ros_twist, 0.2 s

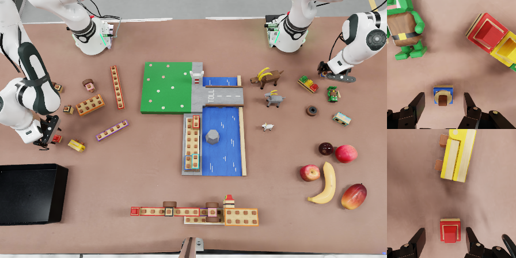R 526 -627 28, -1 -1 -100, 97 -24 0, 61. L 207 686 34, -24 7 -97, -24 -97 0, 60. Camera 855 34 1047, -33 -1 -94, 0 100 -2

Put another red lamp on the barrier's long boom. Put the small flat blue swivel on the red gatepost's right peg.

right_twist: {linear: {x: 0.001, y: 0.001, z: -0.024}, angular: {x: 0.00, y: 0.00, z: 0.00}}
right_gripper: {position: 0.062}
left_twist: {linear: {x: -0.005, y: 0.001, z: -0.023}, angular: {x: 0.00, y: 0.00, z: 0.00}}
left_gripper: {position: 0.059}
